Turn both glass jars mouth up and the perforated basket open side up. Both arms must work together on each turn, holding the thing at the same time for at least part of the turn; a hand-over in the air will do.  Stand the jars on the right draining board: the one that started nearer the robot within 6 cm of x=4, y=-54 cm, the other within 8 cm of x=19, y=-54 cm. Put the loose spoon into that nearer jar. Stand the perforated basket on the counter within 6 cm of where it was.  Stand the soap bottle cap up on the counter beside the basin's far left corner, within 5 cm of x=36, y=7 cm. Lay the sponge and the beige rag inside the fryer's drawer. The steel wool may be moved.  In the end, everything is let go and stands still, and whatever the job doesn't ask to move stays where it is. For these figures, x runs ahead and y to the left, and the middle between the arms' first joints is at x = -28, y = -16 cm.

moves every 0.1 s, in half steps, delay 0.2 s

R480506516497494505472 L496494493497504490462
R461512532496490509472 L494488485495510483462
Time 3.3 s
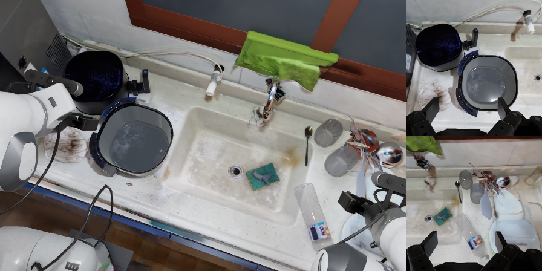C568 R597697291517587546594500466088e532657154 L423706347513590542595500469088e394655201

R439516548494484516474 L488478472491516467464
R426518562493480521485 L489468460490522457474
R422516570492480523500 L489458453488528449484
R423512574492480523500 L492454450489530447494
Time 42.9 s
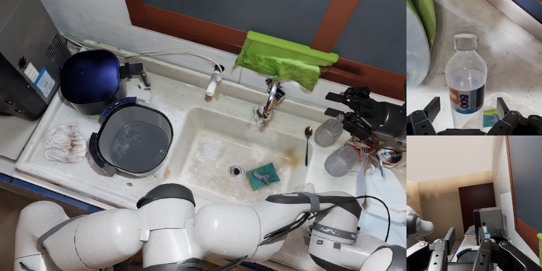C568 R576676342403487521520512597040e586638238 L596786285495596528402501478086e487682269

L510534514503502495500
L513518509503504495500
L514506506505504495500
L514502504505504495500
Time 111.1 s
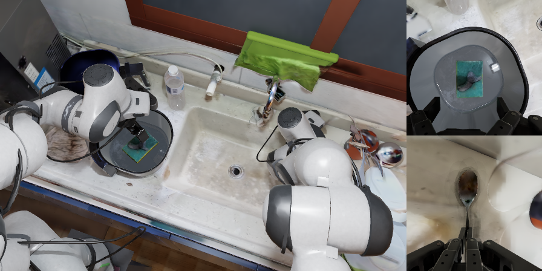C568 R599800358540591504591460487006e558656274 L447758358503600503573499431086e404628265

hold
hold
hold
R496478495499498504495 L521498500502504491500
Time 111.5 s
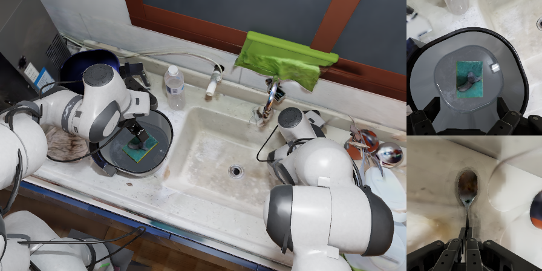C568 R599800358540592503591461487006e558656274 L447758358503600503573499431086e404628265

R493456491498496509495 L542496503503506481500
R486434473497494513495 L567496502504510470500
R480416452496490516495 L581496498504514463500
R480420443496490514495 L567498496504514470500
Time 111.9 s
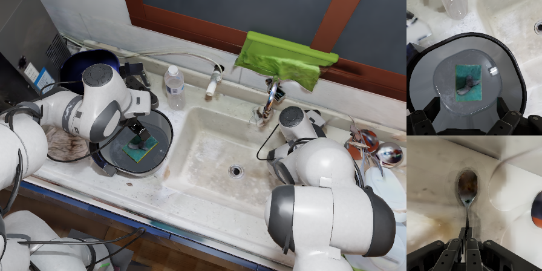C568 R598799358538593503592463487006e559655273 L450758360508600505572498431086e404628265

R474418428494492510495 L563500495504514470500
R470416421495492505495 L563500495504514470500
R467418420495492504495 L563500495504514470500
R464414417496492501495 L565502496507512473500
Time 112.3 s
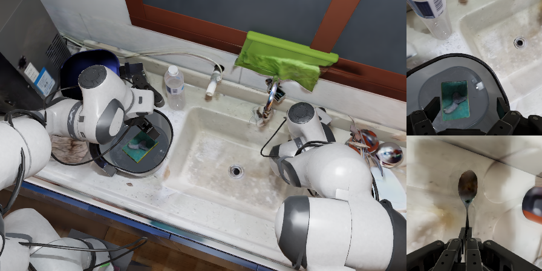C568 R597789354533594502594468489006e562648266 L460757360523597506567489427086e404628267

R466412414496492499495 L566506498508512475500
R466414416498494499495 L564508499508510477500
R466412416498492499495 L565512501507510479500
R466410416497492497495 L566514504507508481500
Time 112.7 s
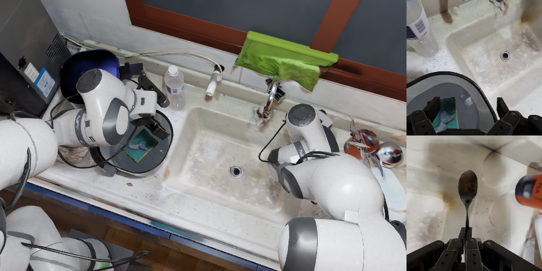C568 R593779346532595501594468491006e560640255 L470756361536593508562482423086e405628269

R469414417497492497495 L563512509508506483500
R470414417497492497495 L564514513511506487500
R472414416497490497495 L564518515511504489500
R473420418497490497495 L563520516510504491500
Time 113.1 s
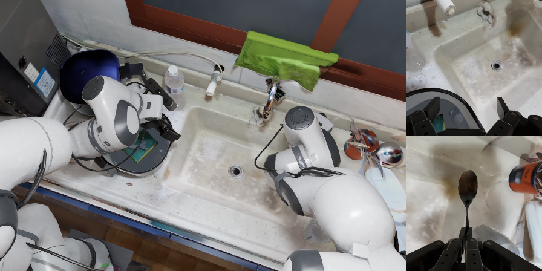C568 R589767337534594499594466493006e559634242 L480758361545589509558479421086e409628273

R474420416497490497495 L563522518510502491500
R476420415495492497495 L564524520510502493500
R479424419496492499495 L560524521511500495500
R481424416494490500495 L562528520512500497500
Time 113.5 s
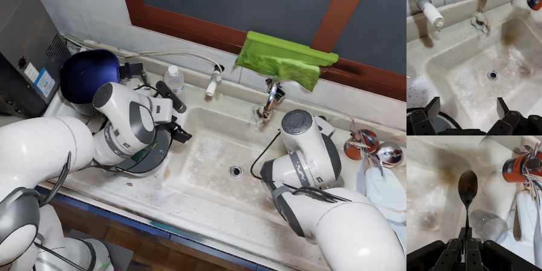C568 R586756328536593498593464495006e557629229 L489760362550585513556479420086e417629275

R484424415493490498495 L566530519513500496500
R486432419493490498495 L563530518512500499500
R491432417491490498495 L567534518513498501500
R495434416489490497495 L570536520515496500500
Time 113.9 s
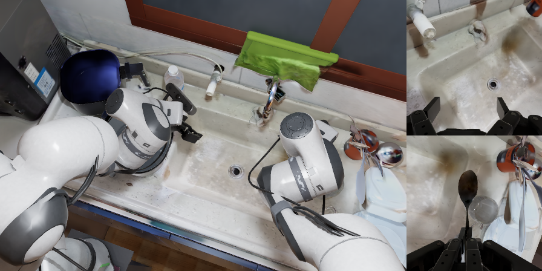C568 R585745319538592495592462499006e557628216 L497763364553583517556481419086e427631278

R498444426489490499495 L561532518513496501500
R508448425487490497495 L568538520515496500500
R515450421484488496495 L573540523515494502500
R527452418480488495495 L582544525517494501500
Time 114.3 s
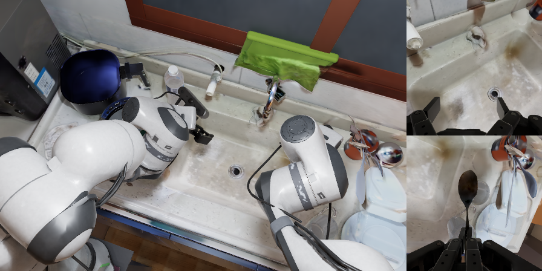C568 R585735309541591490591459504006e556628204 L506767365553582522557485420086e438635279

R534454420478488494495 L590548525518492503500
R540456422477486492495 L592552526517492501500
R550456426477486492495 L591554528517492501500
R554458433478486489495 L588554533519494501500
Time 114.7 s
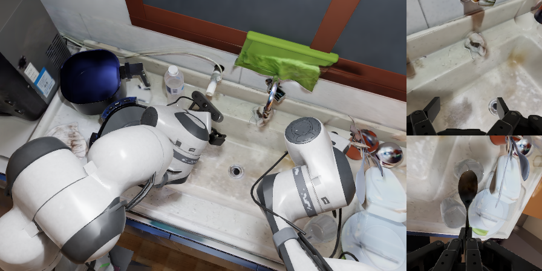C568 R588728298543588481590458512006e556629197 L517772368552580529560490421086e449640280

R556458439480486489495 L587554538519494501500
R543470459487488491495 L585552543520494497500
R531482477494492493495 L582550548521494494500
R521490488498494494495 L559538540517496495500
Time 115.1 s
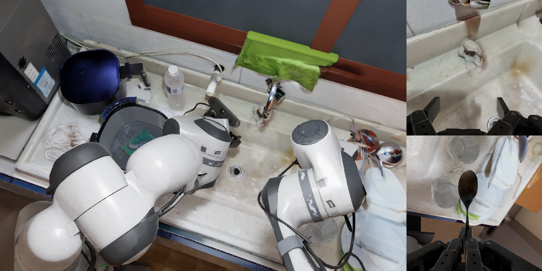C568 R594723289546584472588458520006e556630192 L530779370552577536562495422086e462649280

R519496493498494494495 L554532539517498493500
R517496495500494494495 L552526537514500492500
R518496497501494496495 L548522538514500490500
R513498496501494496495 L542518532512500490500
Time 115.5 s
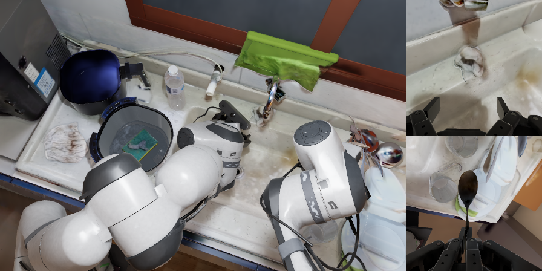C568 R595721287547583471588458522006e556630191 L539785375552573543564499424086e472659278

R509500495 L537516527510500491500
R505502496 L533514522510500491500
L530512519508500492500
R501504502 L526510518508500492500
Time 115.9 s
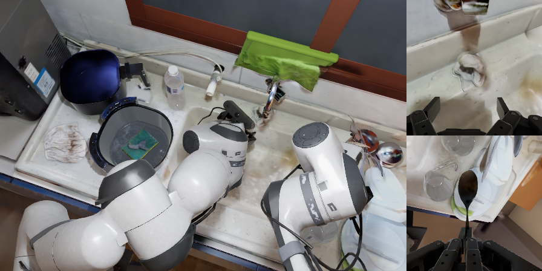C568 R597721286550582472586456524006e556630190 L544788379554570547565501424086e477665277

R499504504 L525508516507502494500
R498504507 L523508516507502494500
R498504507 L523506516506500492500
R498502507 L518504512506500492500e516524489
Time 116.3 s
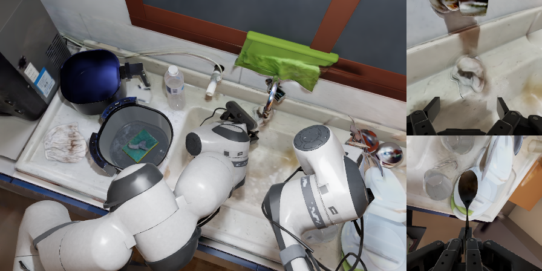C568 R597721286550582472586456524006e556631189 L547790381556567549565501424086e479669277

R499502504 L513502509505500495500e512518490
L509502504
L509500502
L509500504
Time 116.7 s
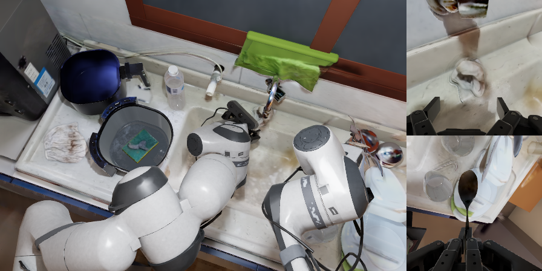C568 R597721286550582473586456524006e556631189 L548790382556566550565502424086e481671276

L507498504
L505500503
hold
hold
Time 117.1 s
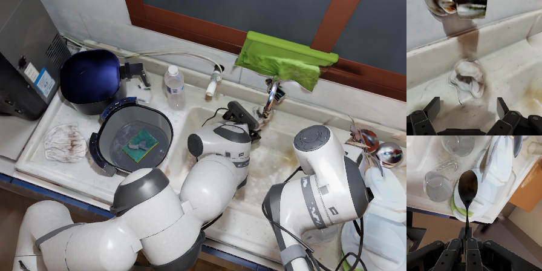C568 R597721286550582473586456524006e556631189 L549790382557565550565502424086e481672275

hold
hold
hold
hold
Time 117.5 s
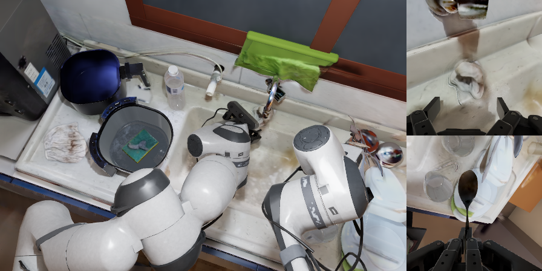C568 R597721286550582473586456524006e556631189 L549790382558564550565501424086e482672275

hold
hold
hold
L511506518500502500500
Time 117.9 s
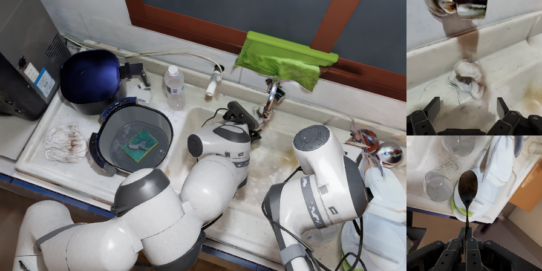C568 R597721286550582473586456525006e556631189 L549790382558564551565501424086e482673276

L520512534
L534522549
L545534558498504501500
L549542555
L549546551
L543542542
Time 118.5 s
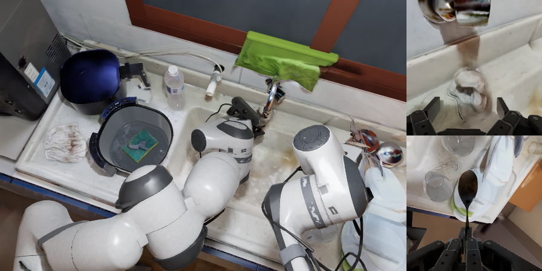C568 R597721286550582473586456525006e556631189 L554791388559563550563502422086e483677279

L537536535497496503500
L524526525497494503500
L513518515497494503500
L505512509497494503500
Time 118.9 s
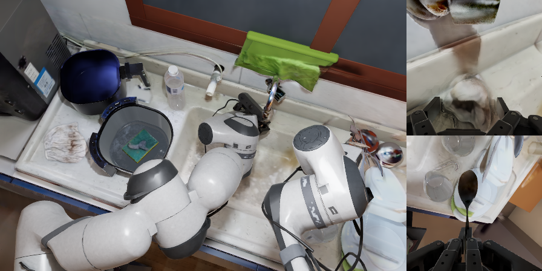C568 R597721286550582473586456525006e556631189 L560796393561563549562502421086e484685284

L500508506497494503500
L498506507495494504500
L495506505495494504500
L497504505496496501460
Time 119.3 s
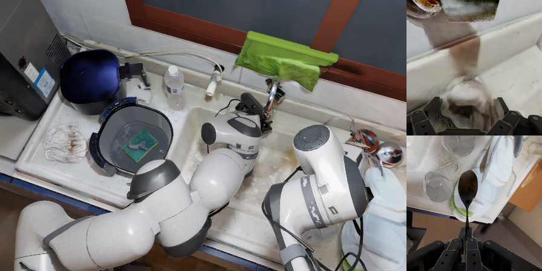C568 R597721286550582473586456525006e556631189 L562797394560563549562502422086e485687285

L499502504498498501460
L499502502498498501460
L499502498498500501460
L501504496500500500460
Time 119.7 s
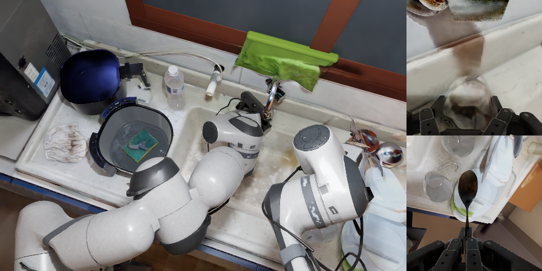C568 R597721286550582473586456525006e556631189 L561797395559564550564502423069e485688286

L500504494500502500460e504504491
L492482488499502498460
L486462481501504498460
R501502498492496500495 L464462462503508495490
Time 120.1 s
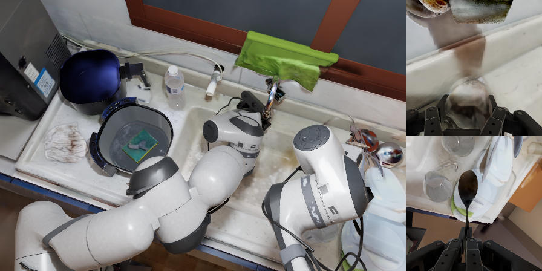C568 R597721286550582473586456524006e556631189 L561797396558564550564502423063e485687286

R505502495483492499495 L445464445504512491490
R509504489468484497495 L424458436500514492490
R512502484457476495495 L411452436494514493490
R512502482449472496495 L405436442488512495490
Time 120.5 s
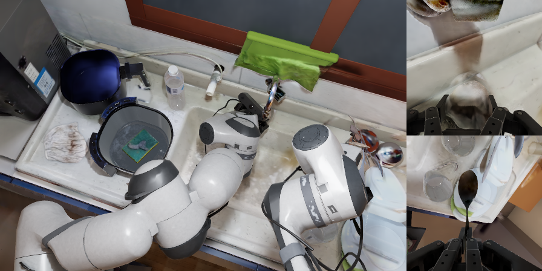C568 R597722286551581471586456527006e556630191 L558796392560564549562501422063e484684284

R512500482447472496495 L405424443484512496490
R512498482445472495495 L406418445482512497490
R514496482445472495495 L407418443478512496490
R514496482445472495495 L407420443474512497490
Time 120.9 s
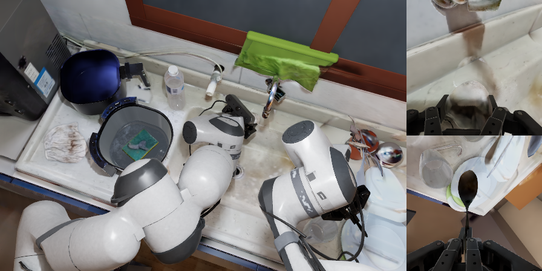C568 R599723284557573462580461546006e556629198 L546792387560567543559499419063e480672281

R512496482445472495495 L409424442472510495490
R512496482445472497495 L411424442472510495490
R512494482445472497495 L412426439472508495490
R512494482447472496495 L412428437472508495490
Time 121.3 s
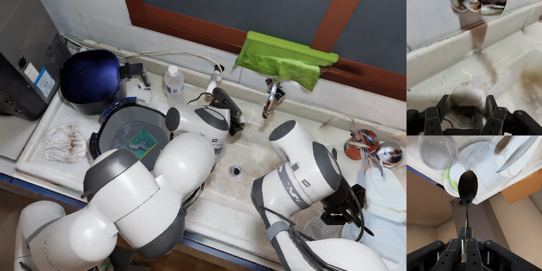C568 R602725281565560453571473564006e556628207 L534784383559573534555493417063e470659282

R512496482446472494495 L412430437470508498490
R508518483453474496495 L409432436470508498490
R503542482458478497495 L409434436470508498490
R498564484468486498495 L409438434470506498490
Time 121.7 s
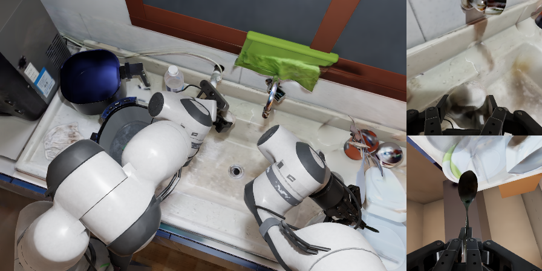C568 R604725280573547450561488578006e555628214 L522775379557578524553487416063e459648283

R495576489479490498495 L409440434468506498490
R493586496487494499495 L408442432469504500490
R491590498494496500495 L408444432469502500490
R489592499 L410448432469502502490
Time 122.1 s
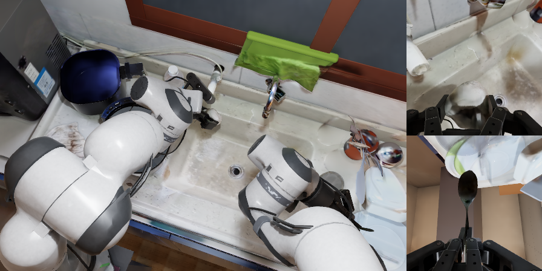C568 R603734279577539449556499583006e554628224 L509767376554583514552481417063e447639282

R489592499 L412452429470500504490
R489592499 L412456429471498506490
R487592499 L412460429471498508490
R488590501 L410466432474496509490
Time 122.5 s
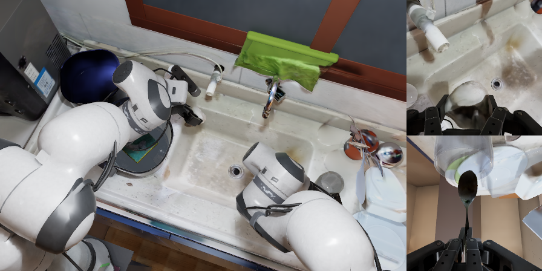C568 R602747279578538449555500584006e554631235 L495760374548588507554477419063e433633280

R488590503 L409470434475494513490
R491578505 L404480440478490517490
R493568506 L401486445479486520490
R495546504 L401496449485482527490
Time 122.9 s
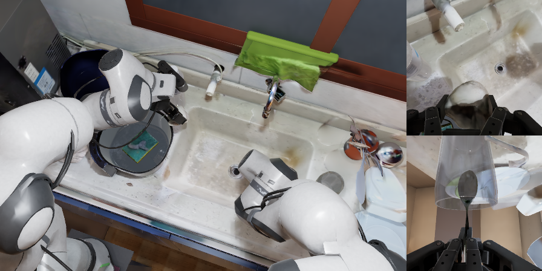C568 R601760279578538450554500584006e553635245 L482755371538593502559478422063e418630278

R497526503 L402504453486480531490
R497510503 L405520456489480534490
R496502501 L404534461489480536490
L413556462491482534490
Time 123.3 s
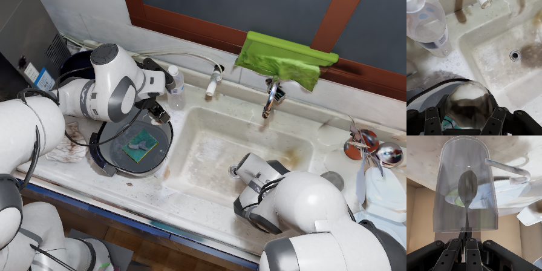C568 R600767280578537449554500584006e552638253 L467752371522597504569487429063e408629276

L421574462490482532490
R499500496 L440594463490486524490
R499500496 L456608469490490517490
R500500494 L470618473493494510490
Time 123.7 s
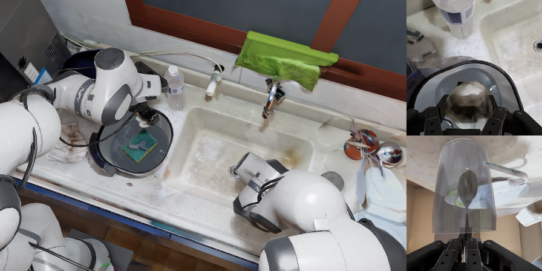C568 R600767280578537450554500584006e552639253 L455757370506600505576499435063e409629276

R501498496 L480622474491496507490
R501498496 L485618475493500504490
R499498496 L486612479493502504490
R499498496 L484596480493502504490
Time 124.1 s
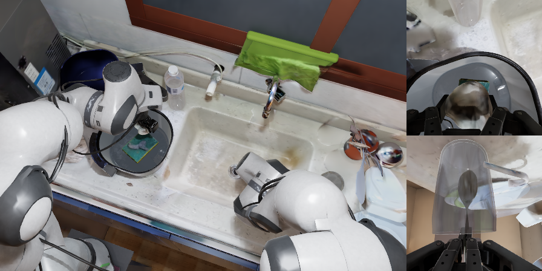C568 R600768280578537449554500584006e553639253 L453771369502600504579501439063e419631280

R499498496 L483582482493502504490
R498500494 L483554484494502502490
R499500496 L484532488e513510517
R499500496500500500518 L487516489496500499519
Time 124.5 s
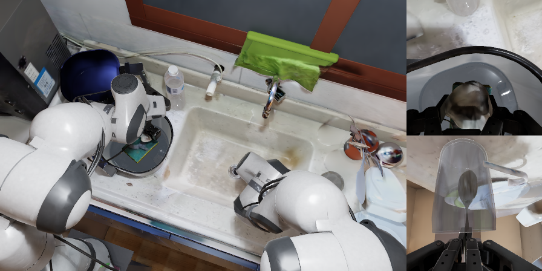C568 R600767280578538450554500584006e553638253 L453784368500600504579503438063e432635286

R498500499500500500518 L486506487493500498519
R498500501500500500516 L486504485494500500519
R498500501500500500506 L487504483494502500512
R484492511 L491476484494502500500
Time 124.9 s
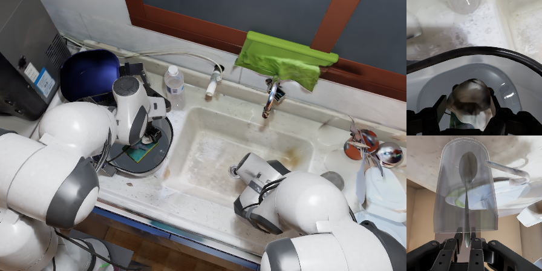C568 R600767280578538450554500584021e553638252 L452786369499600504579503438074e434636288

R470486519 L494446485494502500500
R470486519 L494444487
R464480520 L501422489495496497500
R464476520 L504410491495496497500
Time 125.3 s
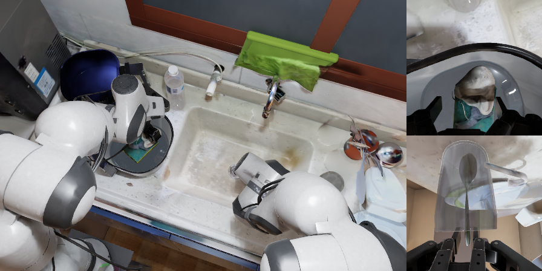C568 R599767281578538451553500585023e553638252 L451784369498600503577503437082e431635287

R460470522495506497500 L506398490495496497500
R467472517495506497500 L506416490497496497500
R471464514493504498500 L505414488497496497500
R474460511494504500500 L503420487496496499500
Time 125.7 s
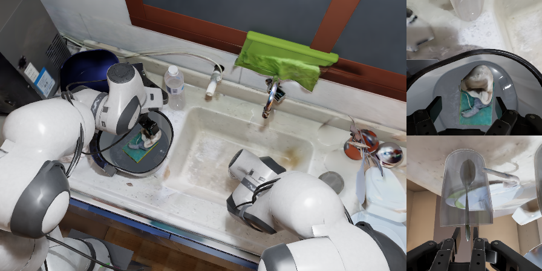C568 R594765284578540452553498585023e551637251 L451772370499600503577503436082e422631282

R477456506492504500500 L503424487496496499500
R479456506492504500500 L501430489496494499500
R480460503492504500500 L499442490496494501500
R485454498492504500500 L497438490496496501500
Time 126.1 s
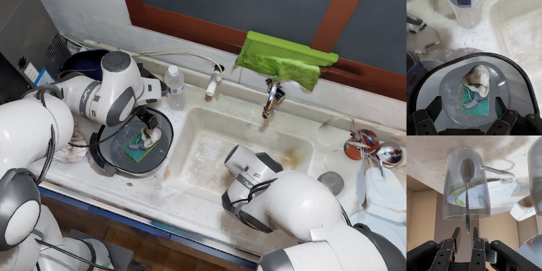C568 R592762285578539452553498585023e551637249 L452761371500600503577502436082e413629277

R490446494492504500500 L498430492
R492454494492504500500 L498444492
R492466494494504500500 L499462490
R492478492494504500500 L499482488
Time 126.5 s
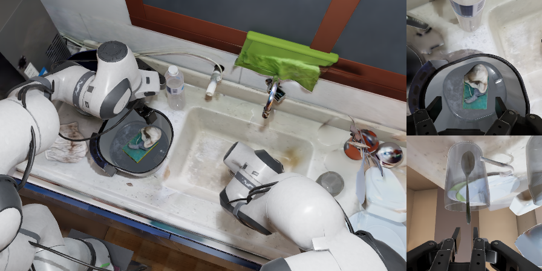C568 R591757286578539452553498585023e551635246 L452753371501600503577501436082e408629275

R491486490492504500500 L496494487497496503500
R491490490492504500500 L496498487497496503500
R491492490492502500500 L496498487497496505500
R492492494494502500500 L497498490
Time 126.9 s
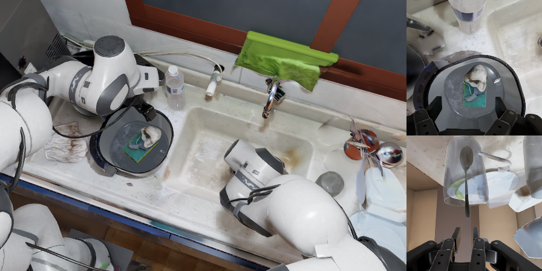C568 R591754286578539452554498584023e551634244 L452749371501600502577501437082e405629273

R494494500 L500498494
R497496503 L501498496
R499498504
R502500506
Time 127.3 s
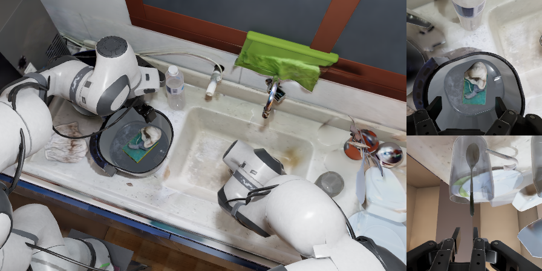C568 R590753284578538450554500584023e550634244 L452749370499600501578502438082e405629273

R501502504
R503502503
hold
hold
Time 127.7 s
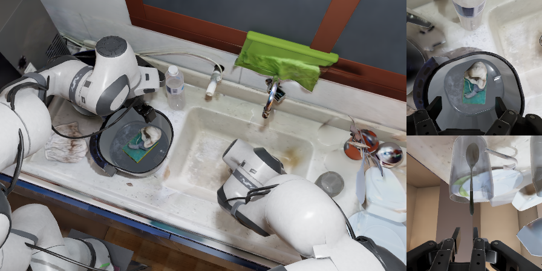C568 R590753285578538450554500584023e550634244 L452749370499600501578501438082e405629273

hold
hold
hold
hold
hold
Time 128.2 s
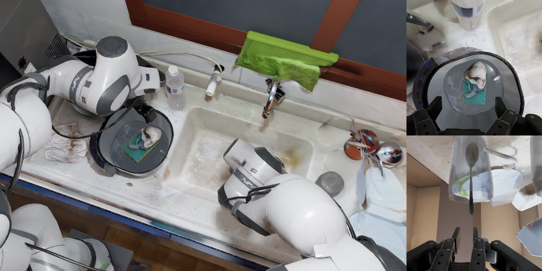C568 R590753285578538449555500584023e550634244 L452749370499600501578501438082e405629273

hold
hold
hold
hold
